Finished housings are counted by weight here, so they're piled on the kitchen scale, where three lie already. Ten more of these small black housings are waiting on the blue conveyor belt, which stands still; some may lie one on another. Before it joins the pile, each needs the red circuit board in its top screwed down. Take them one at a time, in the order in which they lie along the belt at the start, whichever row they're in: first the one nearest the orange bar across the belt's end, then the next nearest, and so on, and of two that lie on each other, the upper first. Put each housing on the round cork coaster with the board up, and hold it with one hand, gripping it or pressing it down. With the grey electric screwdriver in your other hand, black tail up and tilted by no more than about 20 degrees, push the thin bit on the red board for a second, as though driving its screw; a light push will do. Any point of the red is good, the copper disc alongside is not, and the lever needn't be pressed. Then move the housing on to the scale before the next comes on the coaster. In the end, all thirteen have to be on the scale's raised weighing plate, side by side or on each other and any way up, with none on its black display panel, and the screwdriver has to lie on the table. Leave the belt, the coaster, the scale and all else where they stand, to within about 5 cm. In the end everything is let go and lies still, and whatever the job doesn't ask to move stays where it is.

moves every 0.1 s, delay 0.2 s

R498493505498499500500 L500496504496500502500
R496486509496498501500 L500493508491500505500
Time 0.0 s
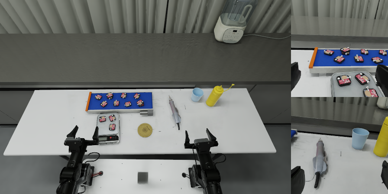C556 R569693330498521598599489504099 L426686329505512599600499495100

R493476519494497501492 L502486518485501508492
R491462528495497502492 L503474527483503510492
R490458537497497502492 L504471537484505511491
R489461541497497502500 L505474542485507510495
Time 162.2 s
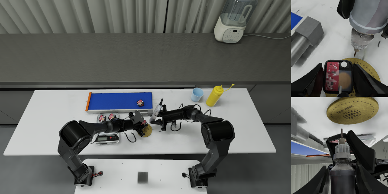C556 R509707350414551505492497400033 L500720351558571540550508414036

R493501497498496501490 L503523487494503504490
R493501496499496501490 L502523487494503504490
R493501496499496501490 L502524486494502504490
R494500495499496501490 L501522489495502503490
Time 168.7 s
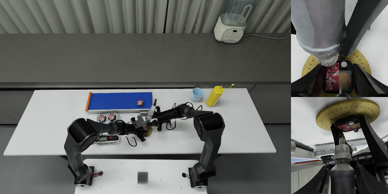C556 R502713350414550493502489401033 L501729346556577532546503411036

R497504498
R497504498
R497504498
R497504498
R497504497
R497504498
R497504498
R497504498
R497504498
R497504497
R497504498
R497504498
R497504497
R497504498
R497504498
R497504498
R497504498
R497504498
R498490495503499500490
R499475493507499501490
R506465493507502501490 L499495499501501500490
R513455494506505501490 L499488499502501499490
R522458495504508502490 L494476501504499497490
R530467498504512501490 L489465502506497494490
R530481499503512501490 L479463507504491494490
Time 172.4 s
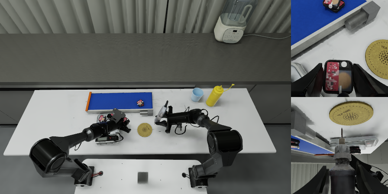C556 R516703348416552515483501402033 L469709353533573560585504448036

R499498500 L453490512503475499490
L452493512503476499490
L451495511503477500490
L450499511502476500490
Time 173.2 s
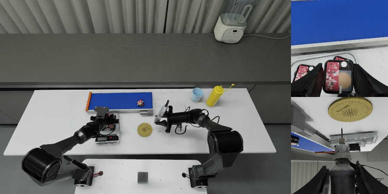C556 R516702347415551515483500402033 L445706359506570571600499492036

L470515506497485503490
L472513505497487504490
L473510505498490505490
L475508504498491506490
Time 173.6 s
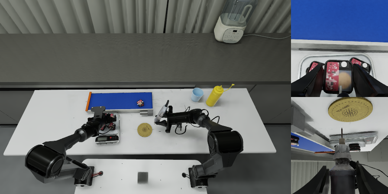C556 R516702348415551515483500402033 L440711360500573568600497503036

L478505504499492505490
L481502504500494505490
L483499504501495505490
L485498504501495504490
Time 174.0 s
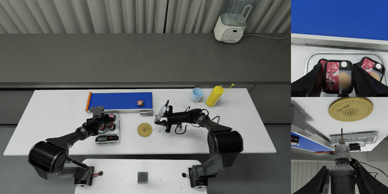C556 R516702348415551515483500402033 L437713360496575566600499507036

L486498504501495504490
L487498503501496504490
L487498503501496504490
L489498503501496504490
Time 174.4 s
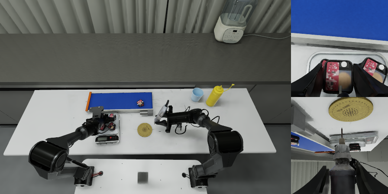C556 R516702348415551515483500402033 L436713360495575566600499508036

L492498503501497503490
L496501502500499502490
L499504501499500501490
L500508501498500501490
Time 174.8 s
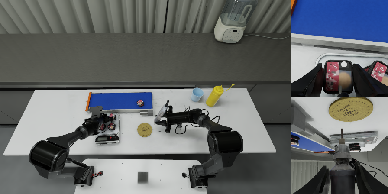C556 R516702348415551515483500402033 L434713361491575566599502511036

L500506501
L500504501498500501490
L501503500
L500502500499500500514
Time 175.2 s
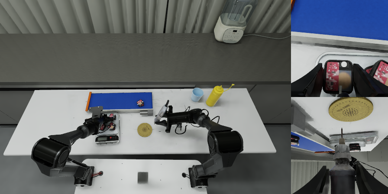C556 R516702348415551515483500402033 L434716361490576564599504511036

L500501499499500500508
hold
hold
hold
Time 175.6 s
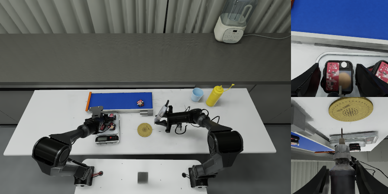C556 R516702348415551515483500402033 L434716361490576564599504511044

hold
hold
hold
hold
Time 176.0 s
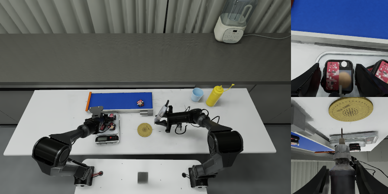C556 R516702348415551515483500402033 L433716361489577563599504511044

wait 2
L501491501504500499500
L501481501507500498500
L511477506506506497507
L521477510503511498507
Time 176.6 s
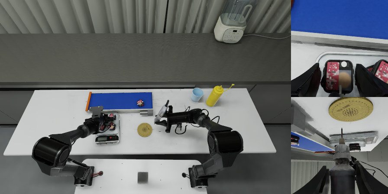C556 R516702348415551515483500402033 L434714361490575565599503512044

L533483515500517498500
L540486517499520497500
L545490518500522496500
L548494519501523496500
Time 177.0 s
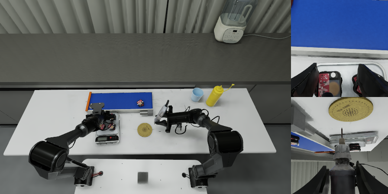C556 R516702348415551515483500402033 L439708365497574567600504501050

L550494520504523496500
L551491522506522496500
L552488524508521496500
L552485525509520496500
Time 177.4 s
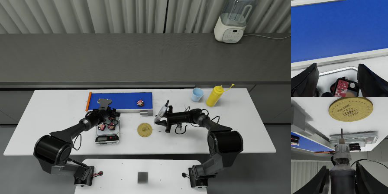C556 R516702348415551515483500402033 L450709369510577563598504479050

L551484526510520495500
L551482526511519495500
L550480527511519495500
L549478529511518495500
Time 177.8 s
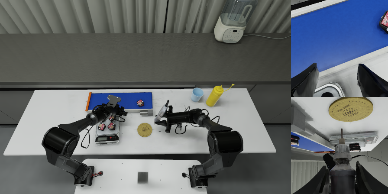C556 R516702348415551515483500402033 L464710374521577560591506460050

L547477530511518495500
L542478528511516495500
L528479523511509496500
L522481520510507496500
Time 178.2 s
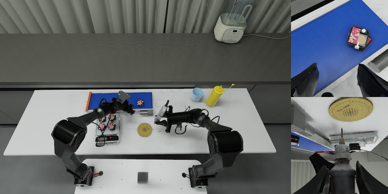C556 R516702348415551515483500402033 L479708380538574555579504439050

L518482519509506496500
L518482518509506496500
L514482517508504496500
L509483514507501496500
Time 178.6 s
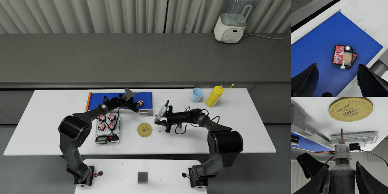C556 R516702348415551515483500402033 L487708384547571552571505430050

L507484512506501496500
L506484511506501496500
L505484512506501496500
L505485512506501495500
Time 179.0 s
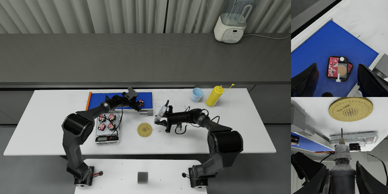C556 R516702348415551515483500402033 L491708386552569550566506425050

L505485511506502495500
L505485510506501495500
L503483508505499496500
L501482507504498496500
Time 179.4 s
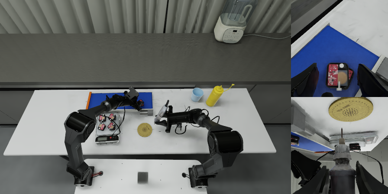C556 R516702348415551515483500402033 L493709388555567550561508421050

L499482506503497496500
L499482505503497496500
L499482505503496496500
L499482505503496496500
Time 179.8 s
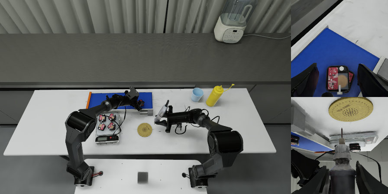C556 R516702348415551515483500402033 L493709388556566550560508421050

L499484504502496497500
L498486504503497498500
L498490503502498499500
L499495502
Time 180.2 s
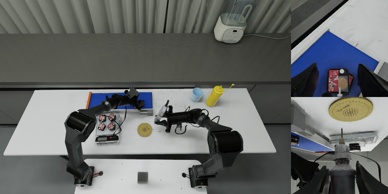C556 R516702348415551515483500402033 L493706389557564551562507422050

L499498501
hold
hold
hold
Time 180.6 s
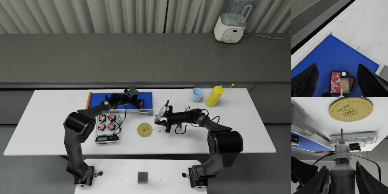C556 R516702348415551515483500402033 L493705389557563553563508423050

hold
L500508500498500501500
L499516499497500502500
L499523499495500502500
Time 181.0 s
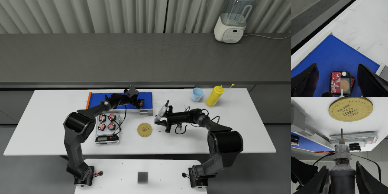C556 R516702348415551515483500402033 L493705389557563553563508423050

L499529499494500503500
L499531498494500503500
L499529499494500503500
L500525499495500502500
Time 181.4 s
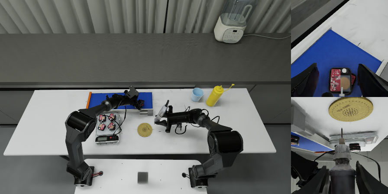C556 R516702348415551515483500402033 L493710389555566550563506423050

L500522499495500501500
L500516498497500501500
L500511499
L500508499
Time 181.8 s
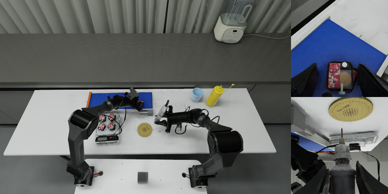C556 R516702348415551515483500402033 L493715389554569548563505423050

L500508498
L500508498
L500508498
L500507498
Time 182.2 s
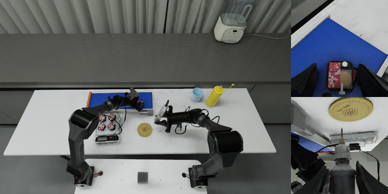C556 R516702348415551515483500402033 L493715389554569548563504423050

L500505498
L500504498
L501502498
L500502498499500500474
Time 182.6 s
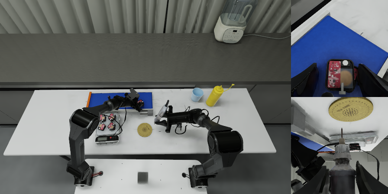C556 R516702348415551515483500402033 L492717389554570548563504423050

L500502499499500500474
L500501499499500500485
L501501499499500500489
L500500499500501500489
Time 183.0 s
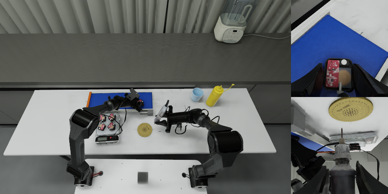C556 R516702348415551515483500402033 L492717389554570547563504423036

L500500499500501501489
L501492499502501500490
L501484500503501499490
L500475500505501498490
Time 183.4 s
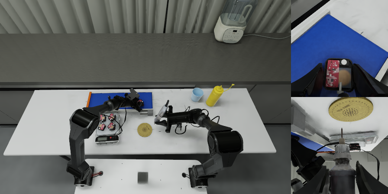C556 R516702348415551515483500402033 L492717389554570547564503423036

L501466500507501497490
L501472500506500497490
L501481501504500498490
L501489501
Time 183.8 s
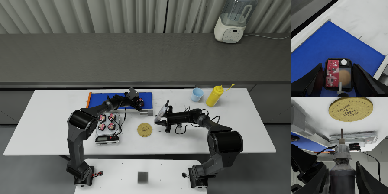C556 R516702348415551515483500402033 L492711389555567550563506423036

L501492501
L501492501
L500492501
L500493501
L500495500
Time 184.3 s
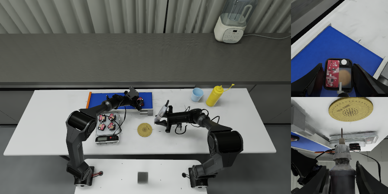C556 R516702348415551515483500402033 L493710389555566551563507423036

L500497500
hold
hold
hold
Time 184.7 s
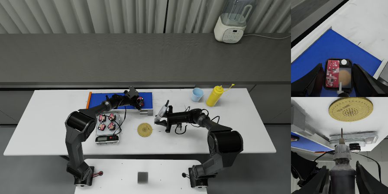C556 R516702348415551515483500402033 L493708389556565551563507423036

hold
L502504489497500504490
L504507478495501509490
L506509469496501512490
L508510465498501514490
L507511466503500512490
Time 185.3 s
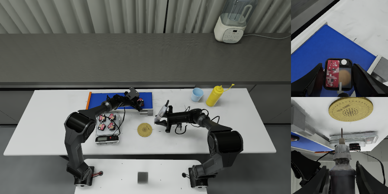C556 R516702348415551515483500402033 L494710383552571547561507421036

L506510469507499510490
L506509472511493500490
L508508474512487490490
R496502501499498500490 L509508476513493488490
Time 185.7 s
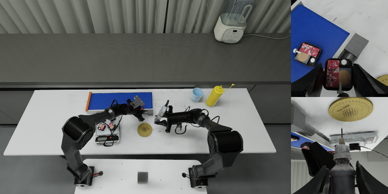C556 R516702348415551515483500402033 L495714368543577546559514421036

R492504502499497500490 L511507477512501489490
R486507503498494499490 L514507477509511491490
R483508503498493499490 L517507477506516492490
R487506503499495499490 L517503483505514493490
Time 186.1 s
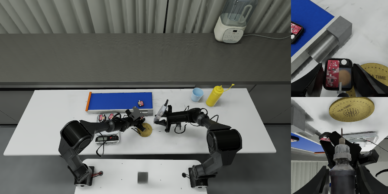C556 R514703349415551512485499401033 L495720358547571553565513425036

R490506501499496499490 L517503485502514492490
R492505501499496499490 L516504486499513492490
R493504502499496499490 L516506485497513492490
R494503501499497500490 L514507486497512494490
